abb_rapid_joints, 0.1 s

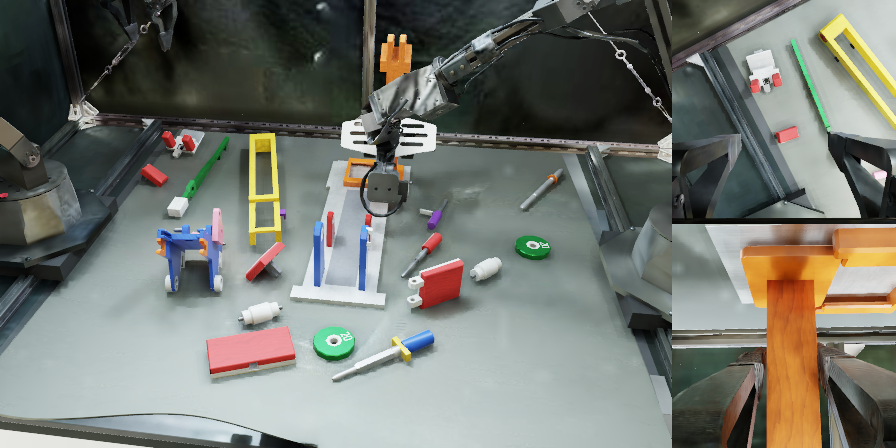R joints -14 29 10 -57 57 -68, 263 -53 60, 71 -3 -71, 2 100 -2, 26. L joints 60 -27 25 3 76 -4, 244 345 248, 23 -11 -97, -45 -89 -1, 67. Camera -745 -87 587, 82 11 -56, 13 -99 0
T_ROB_R: MoveAbsJ [-13.8,28.7,9.6,-57.3,57.1,-67.9], vmax, fine, tool0;
T_ROB_R: g_MoveTo 25.8;
T_ROB_L: MoveAbsJ [60.3,-27.1,24.9,2.6,75.6,-3.8], vmax, fine, tool0;
T_ROB_L: g_MoveTo 66.8;

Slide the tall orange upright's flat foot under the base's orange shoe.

T_ROB_R: MoveAbsJ [-13.8,28.7,9.6,-57.2,57.1,-68.1], vmax, fine, tool0;
T_ROB_R: g_MoveTo 0.0;
